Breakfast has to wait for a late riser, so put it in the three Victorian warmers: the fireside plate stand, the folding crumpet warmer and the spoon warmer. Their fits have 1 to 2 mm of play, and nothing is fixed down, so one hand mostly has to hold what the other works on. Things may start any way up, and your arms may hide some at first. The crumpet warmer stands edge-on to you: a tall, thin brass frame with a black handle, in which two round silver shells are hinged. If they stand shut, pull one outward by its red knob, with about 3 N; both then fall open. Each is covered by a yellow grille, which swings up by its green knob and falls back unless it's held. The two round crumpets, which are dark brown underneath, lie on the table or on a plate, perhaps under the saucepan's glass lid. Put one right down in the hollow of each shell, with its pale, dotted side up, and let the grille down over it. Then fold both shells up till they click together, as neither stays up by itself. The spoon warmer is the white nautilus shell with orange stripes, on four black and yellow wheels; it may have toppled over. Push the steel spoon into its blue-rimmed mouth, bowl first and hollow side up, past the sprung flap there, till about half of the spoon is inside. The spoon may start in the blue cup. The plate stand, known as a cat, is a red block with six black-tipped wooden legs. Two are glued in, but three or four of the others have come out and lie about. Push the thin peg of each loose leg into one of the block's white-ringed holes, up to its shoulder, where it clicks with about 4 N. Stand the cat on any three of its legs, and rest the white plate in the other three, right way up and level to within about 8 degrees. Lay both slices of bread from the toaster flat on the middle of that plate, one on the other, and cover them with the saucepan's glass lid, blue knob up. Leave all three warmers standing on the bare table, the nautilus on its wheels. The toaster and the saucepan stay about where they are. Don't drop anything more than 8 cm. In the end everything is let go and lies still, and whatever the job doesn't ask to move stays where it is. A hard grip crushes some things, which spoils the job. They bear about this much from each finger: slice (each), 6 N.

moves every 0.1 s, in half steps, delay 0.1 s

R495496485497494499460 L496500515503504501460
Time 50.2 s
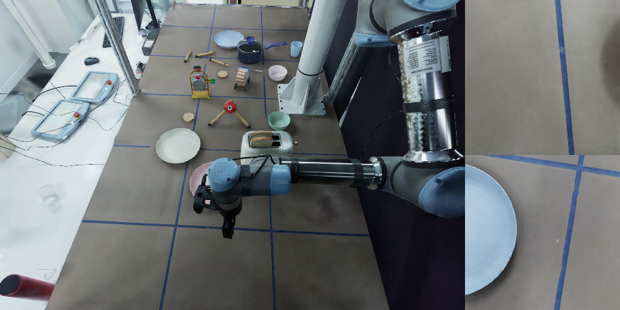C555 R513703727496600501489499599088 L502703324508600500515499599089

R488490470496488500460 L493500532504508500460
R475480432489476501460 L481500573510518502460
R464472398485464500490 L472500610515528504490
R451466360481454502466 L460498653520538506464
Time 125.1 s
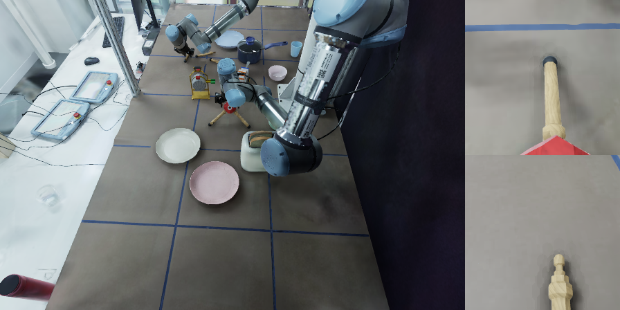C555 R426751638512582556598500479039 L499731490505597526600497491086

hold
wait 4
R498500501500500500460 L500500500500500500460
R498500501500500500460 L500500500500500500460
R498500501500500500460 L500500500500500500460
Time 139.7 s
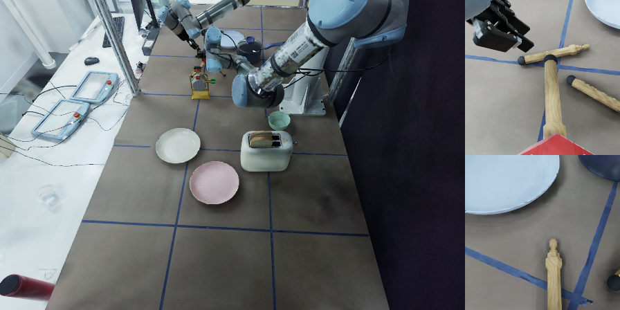C555 R446738637556580521536500407040 L465720581482579558598510516065

R565564527508500479500
R565564525507500481500
R551552520505500487500
R540542515503500492500
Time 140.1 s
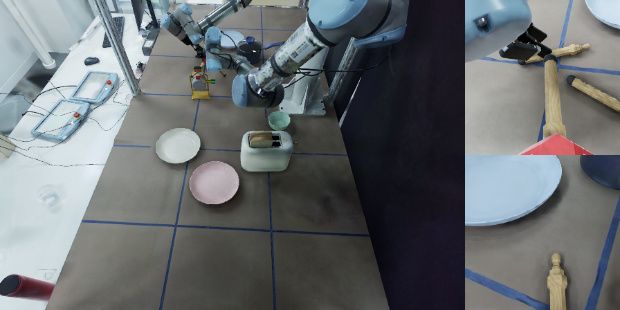C555 R454746641562575524535500406040 L465720581482579558598510516065

R529532511
R524526509
R517520508
R511512504
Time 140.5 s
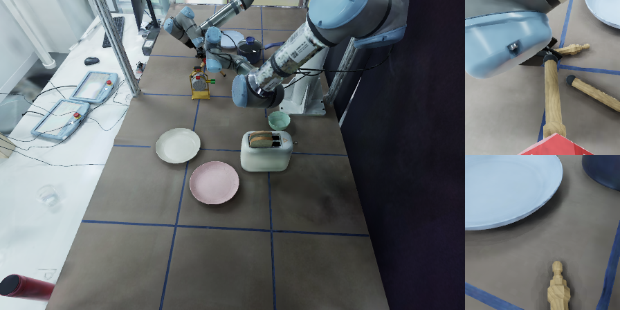C555 R457750642564573524535500406040 L465720581482580558598510516065

R505506502
R503504501
hold
hold
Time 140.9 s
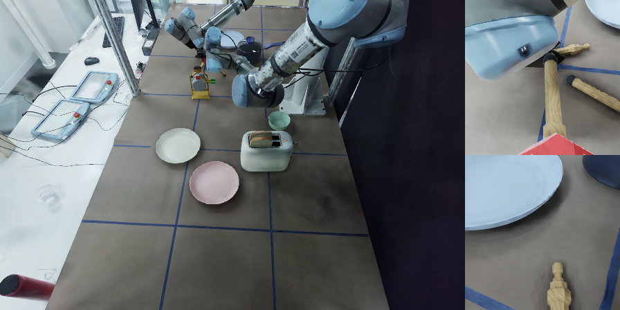C555 R458750642564573524535500406040 L465720581482580558598510516065

hold
R500500500500500500460 L502500508505500496490
R500500500500500500460 L506500517507502490490
R500500500500500500460 L511498537514504483490
L513492556521508475490
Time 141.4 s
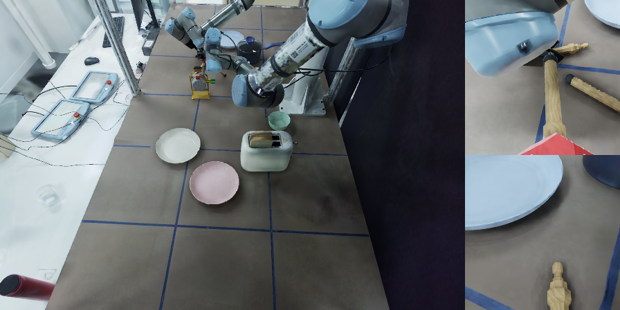C555 R458751642564573524535500406027 L466721582485579559598507516065

R500500500500500500473 L511488557521508475490
R500500500500500500485 L508488551520508476490
R491488509500500500485 L505488535514506483490
R482476519500500500485 L502490523508504490490
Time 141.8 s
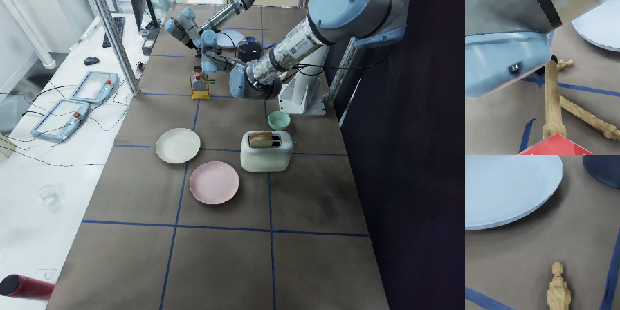C555 R458751642564573524535500406015 L467721588495575566599495513065

R468456535 L500490513505502496490
R453436550 L497492508
R434410557494492505490 L496492506
R419388559487484510490 L495492504
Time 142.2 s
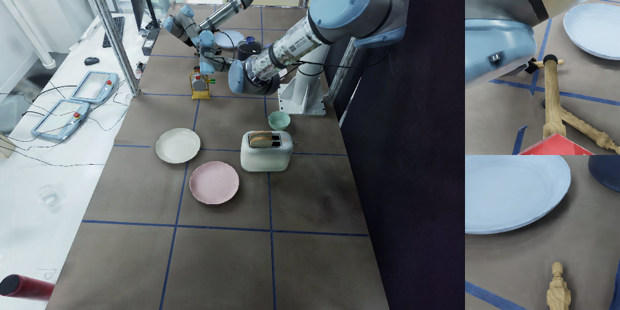C555 R455746646564573524536500407015 L468721590497574567599493512065

R403360543472466524490 L495492504
R390338524458450537490 L496494502
R396328493445434548490 L498496501
R404320465437422554490
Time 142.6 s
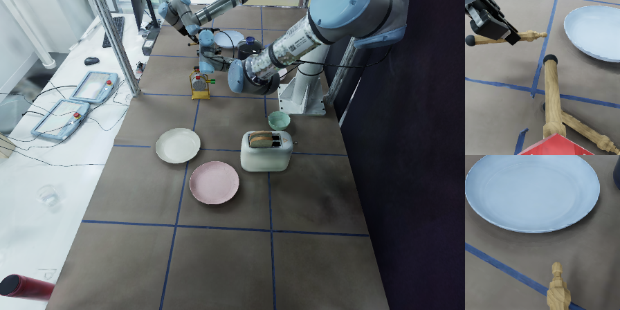C555 R443730650552582523550493414015 L467720590497574567599493512065

R428328430432416558490
R450336402431410561490
R482352376430408563490
R509364357430408563490
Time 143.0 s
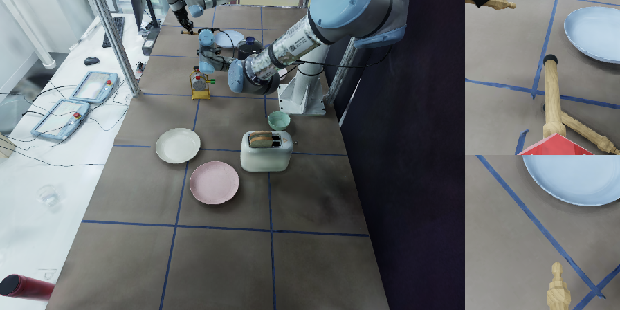C555 R434711641524597510579487440015 L467719590497574568599493512065

R542380344431406565490
R569392334433406564490 L501504497
R599406333434406566490 L501504497
R626422329434406566490 L501504497
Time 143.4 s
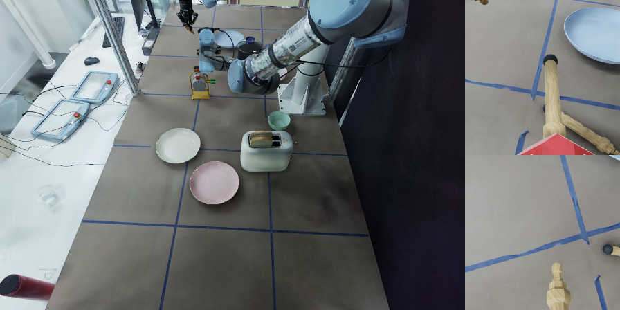C555 R438697622498599486597499477015 L467719590497574568599493512065

R653438341434408566490 L501504497
R674450353434408566490
R694466377436410567490
R708478397436412567490
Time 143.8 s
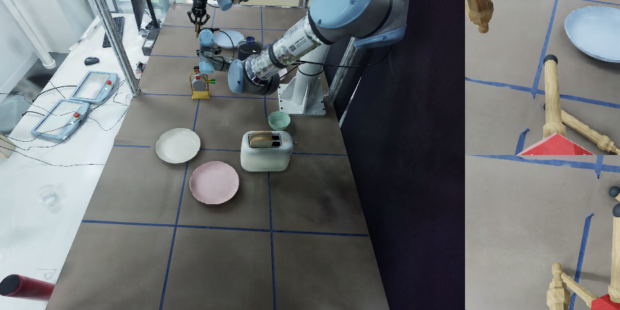C555 R456691603483588455596525512015 L467720590497574567599493512065

R711496427438416566490
R709510452442422564490
R653530469453440550490
R597546481465456538490
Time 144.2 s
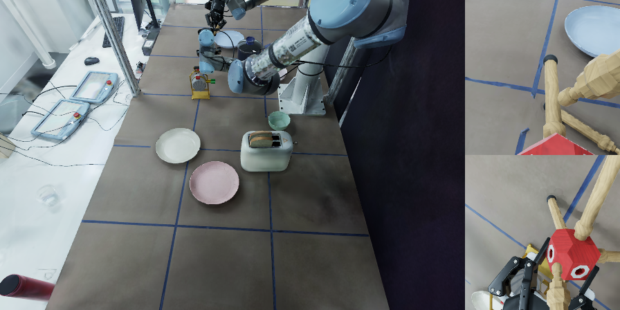C555 R480691594482568429577555532015 L467720590497574567599493512065

R541552490478472523490
R505552491488484512490
R490538493494492507490
R489524494
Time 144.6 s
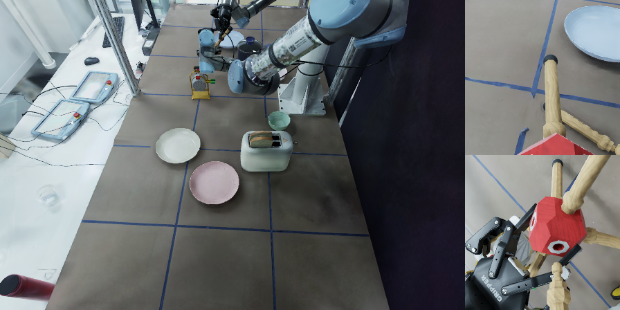C555 R485697593484560422568564535015 L467720590497574567599493512065

R492514497
R495506498
R497502499
R497500499
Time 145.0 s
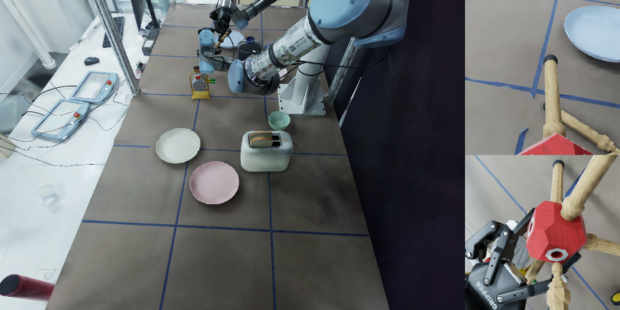C555 R484699592484560421567565535015 L467720590497574567599493512065

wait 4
R498504501
R497508499497500499490
R495512498
R492514497
R492516497
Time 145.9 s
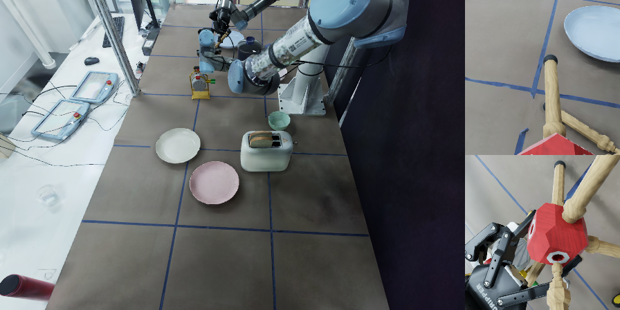C555 R484700592484559421567565535015 L467720590497574567599493512065

R489516496
R489516496
R489516496
R489516496
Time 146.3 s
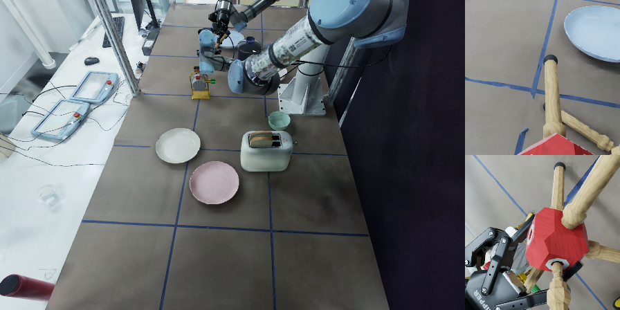C555 R482702592484559421567565535015 L467720590497574567599493512065

R489514496
R489514496
R489514496
R490514498
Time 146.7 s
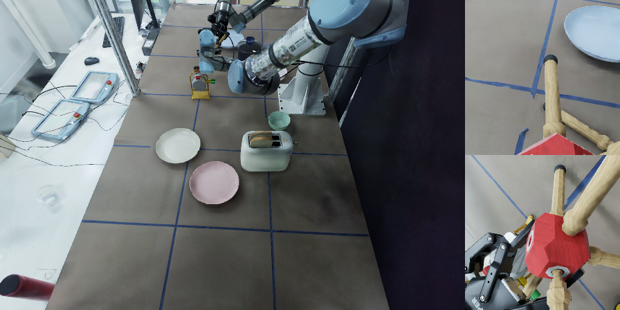C555 R481703591484559421567565535015 L467720590497574567599493512065

R490514498
R490512498
R490512498
R493510499
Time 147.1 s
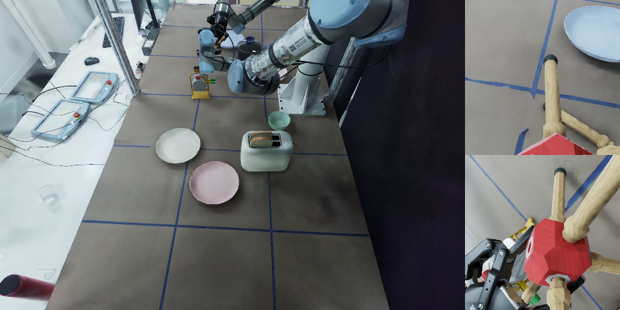C555 R480705591484559421567565535015 L467720590497574567599493512065

R495506498
R497504499
hold
hold
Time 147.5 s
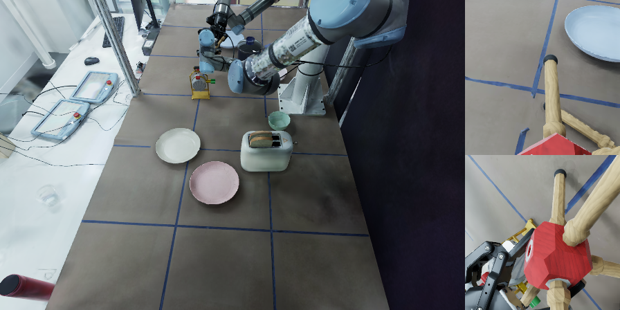C555 R479705591484559420567565535015 L467720590497574567599493512065

hold
R500502500500502500525
R500502500500502500525
R500502500500502500525
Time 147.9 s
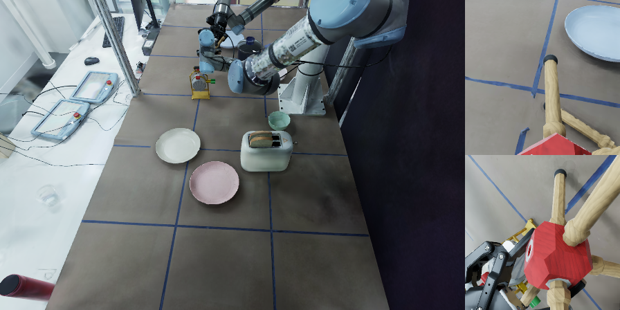C555 R479705591484558420567566535015 L467720590497574567599493512065

R500502500500500500525
R503492512499500498517
R506484523
R509470542
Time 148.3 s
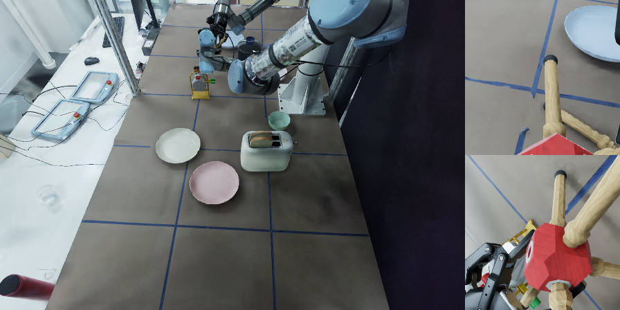C555 R479705591484559420567565535040 L467720590497574567599493512065

R511454561
R510454559 L499494498
R510458555 L498490496499498498490
R507470539 L494470487495496498490
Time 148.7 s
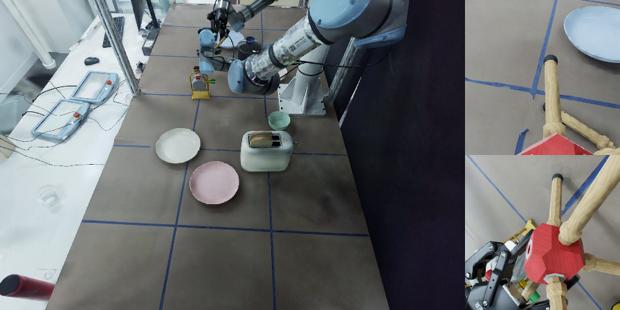C555 R481701598484558420568565534040 L467719590497574568599493512065

R503480525 L489452476492492497490
R500490515501502502500 L500420456486484498490
R498496510503506501500 L512394444479478498490
R496502511506518499500 L560410439464490479490
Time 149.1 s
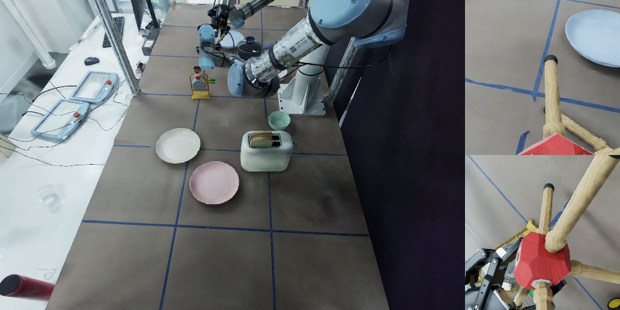C555 R481699600484558420568565534040 L467712588495576565598493516065

R492508512509530496500 L604432439451506461490
R491520515514554491500 L646450435445534448490
R488528521520576486500 L677460431444560440490
R486536526523594483500 L684466441459566449490
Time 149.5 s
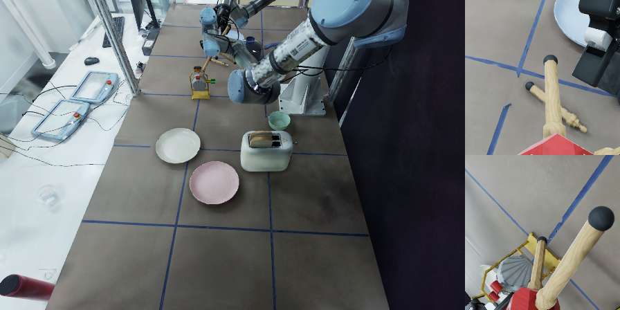C555 R480700602473562426574562526040 L480704581511587548597481513065

R485542534525608477500 L685466452477566460490
R485544538525614473500 L652478467496554473490
R486546542523618469500 L625492484511544482490
R488544541518620467500 L584504490513530490490
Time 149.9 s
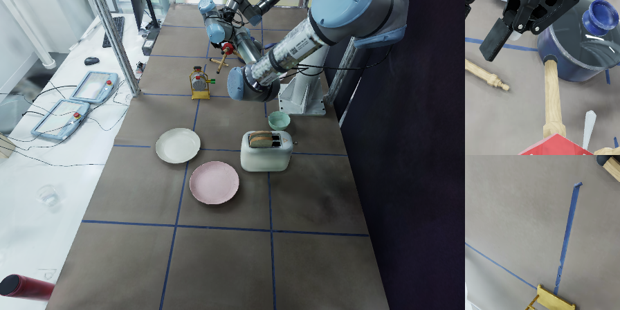C555 R478705605452573451585553495040 L501700576536587534593466490065

R490544540515622466500 L549508493510518493490
R490544540510622465500 L527508496507510497490
R491544537506622464500 L514506496
R491544537498622463500 L507506497
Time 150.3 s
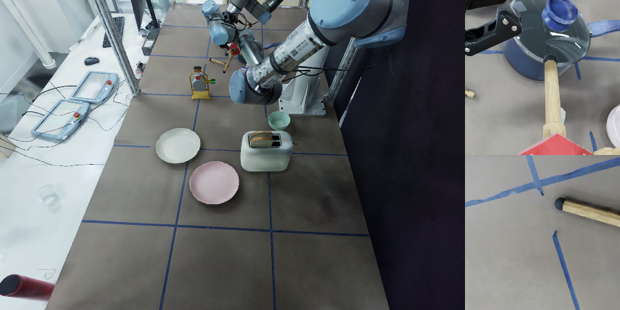C555 R476711610447583482579541455040 L506700576540585535591464481065

R492544535495624465500 L505506496
R492544535489624466500 L503506497
R491542533485624467500 L501504497
R487544535479624470500
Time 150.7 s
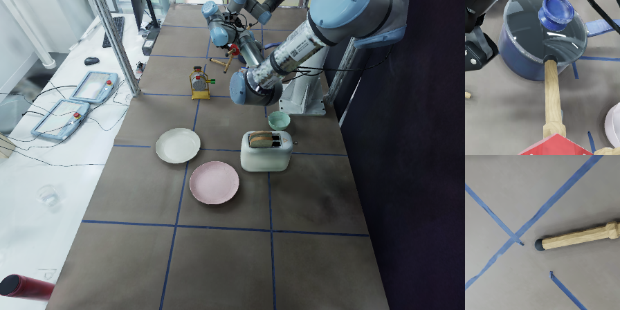C555 R475717613457590504552529420040 L507701575541584535591464480065

R486542533476624472500
R486544533471624476500
R486544531469624477500
R487542528467618482500
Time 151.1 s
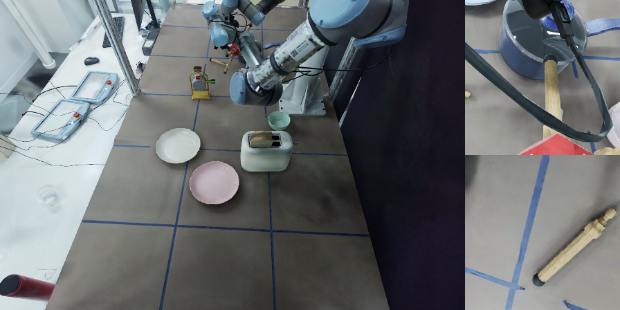C555 R474722617472595513508515402040 L507701575541584535591464481065

R487538528467612486500
R489532523472596491500
R489526518476580496500
R491518513483556497500
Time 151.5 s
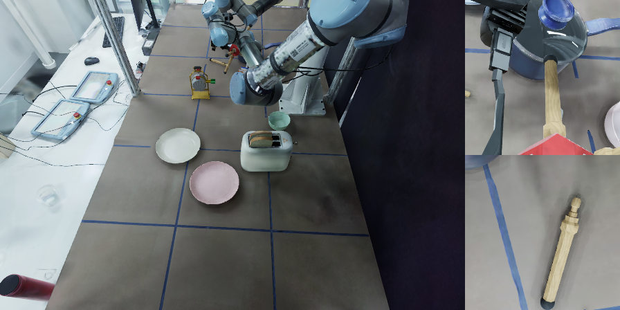C555 R473727620483598510465504406040 L507701575541584535591464481065

R493510510490534498500
R496506506496520500500
R497502503498510501500
R497500503
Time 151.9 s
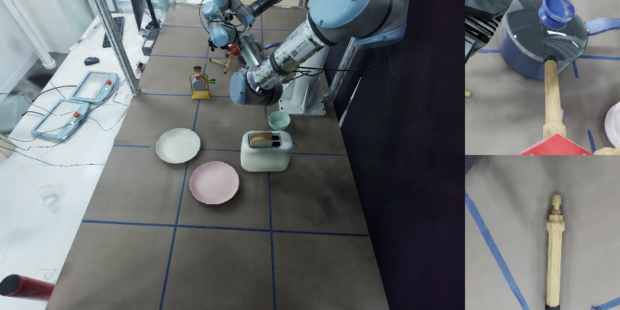C555 R473728621485598509452500412040 L507701575541584535591464481065

hold
hold
hold
hold
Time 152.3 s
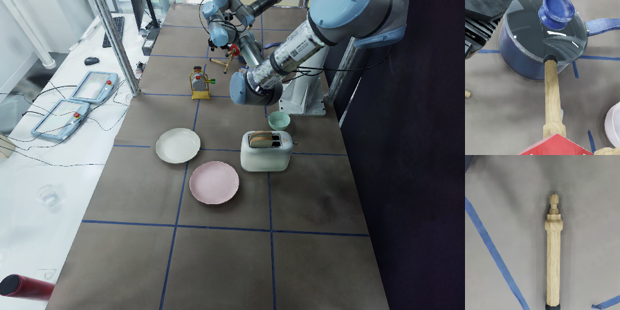C555 R472728621485598509451500413040 L507701575541584535591464481065

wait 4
R505514496
R508530494
R519562489
R530590484
R532604483
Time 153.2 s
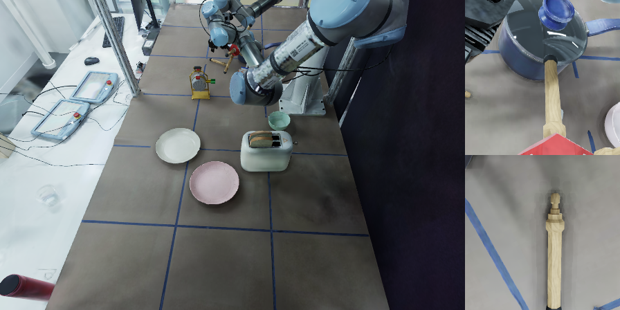C555 R473732621484598509451500413040 L507701575541584535591464481065

R532610483
R525596486
R515580491
R510562493
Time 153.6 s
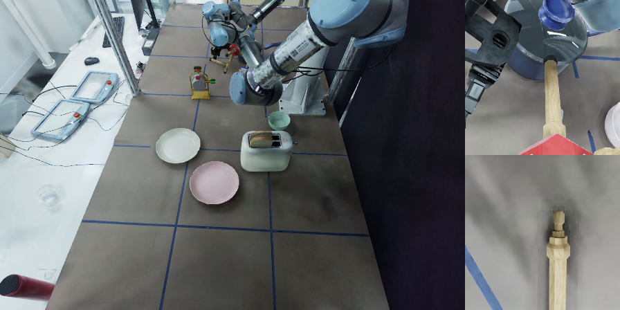C555 R476744619484598509451500413040 L507701575541584535591464481065

R505548496
R503538497
R501532497
R501522497
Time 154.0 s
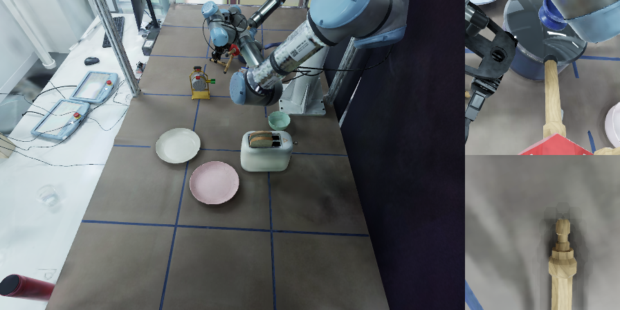C555 R476750620484598509451500413040 L507701575541584535591464481065

R500514496
R500508496
R502506495
R502504495
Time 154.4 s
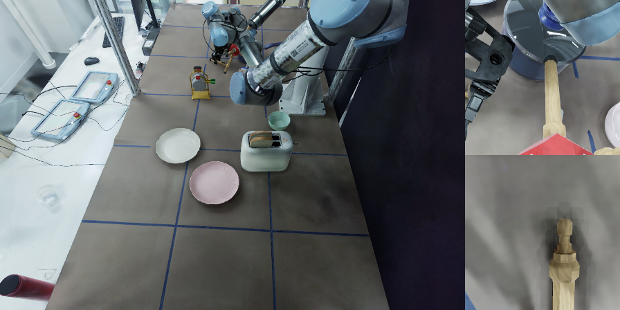C555 R476752620484598509451500413040 L507701575541584535591464481065

R502502495
R503502497
hold
hold
hold
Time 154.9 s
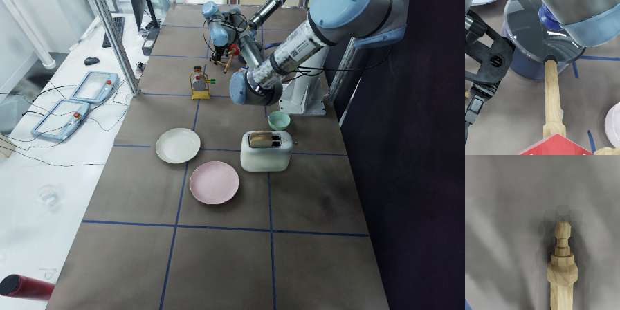C555 R476752619484598509451500413040 L507701575541584535591464481065

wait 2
R500498500500500500460
R500498500500500500460
R500498500500500500460
R500500500
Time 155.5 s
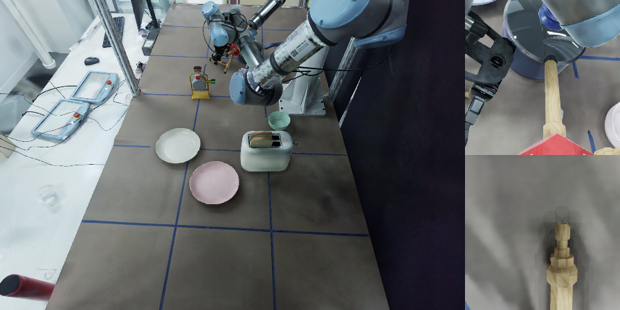C555 R476752619484598509451500413027 L507701575541584535591464481065

R500500500500500500473
R498500501500500500485
R500490500500500500485
R500478500500500500485
R500450500
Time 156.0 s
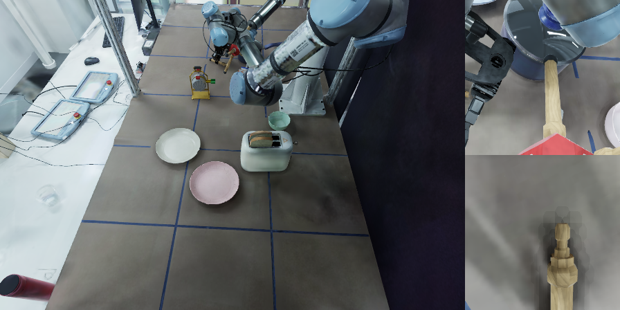C555 R477752619485598509451500413015 L507701575541584535591464481065

R498426501
R494388483483496517490
R490360465469492534490
R487334442454488552490
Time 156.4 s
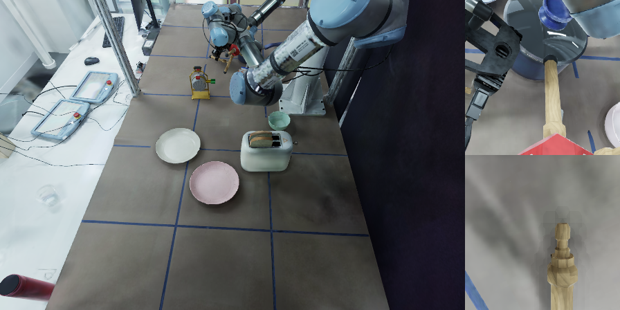C555 R477742618482598506452496412015 L507701575541584535591464481065

R484316423441486567490
R484306413433484575490
R486300407427482580490
R489296404425482581490
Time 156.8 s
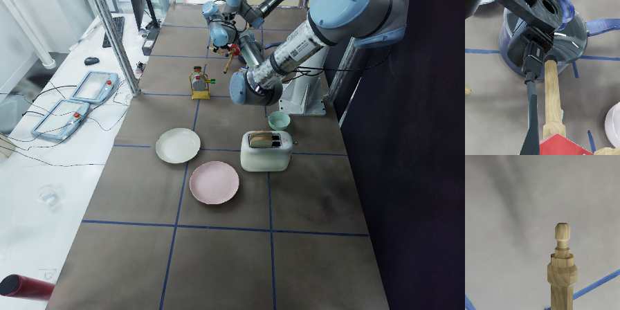C555 R474721609456587481463463415015 L507701575541584535591464481065

R489294404422482580490
R497308409427484576490
R505324412431484570490
R522378428448488550490
